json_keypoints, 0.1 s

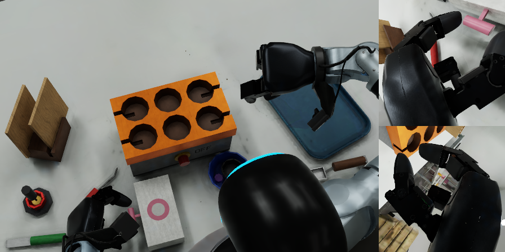R 270 -146 196, 35 20 -91, 8 97 24, 19, tips 13 74 130, 13 96 130, -36 41 63. L 193 154 40, -9 -70 -71, -99 14 -1, 47, tips 1 -60 132, 1 -112 133, -41 -45 60. Camera -69 135 950, 40 -17 -90, -39 -92 0
{"right": {"points": [227.7, -170.4, 305.8, 268.2, -165.0, 191.3, 271.4, -127.6, 200.7], "thumb": [12.8, 73.8, 130.1], "index": [13.0, 95.9, 129.9], "middle": [-35.8, 40.8, 62.6]}, "left": {"points": [203.8, 238.1, 124.7, 159.8, 159.0, 39.2, 225.8, 149.6, 39.8], "thumb": [1.0, -59.5, 131.7], "index": [1.2, -111.8, 132.6], "middle": [-40.5, -44.5, 59.8]}}

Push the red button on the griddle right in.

{"right": {"points": [227.7, -170.2, 305.6, 267.9, -167.8, 190.4, 271.5, -124.7, 201.2], "thumb": [12.9, 74.3, 130.0], "index": [13.1, 95.3, 129.7]}, "left": {"points": [203.9, 239.7, 126.6, 156.5, 160.6, 41.4, 229.4, 150.3, 42.3], "thumb": [1.2, -60.2, 131.6], "index": [1.3, -111.2, 132.5]}}
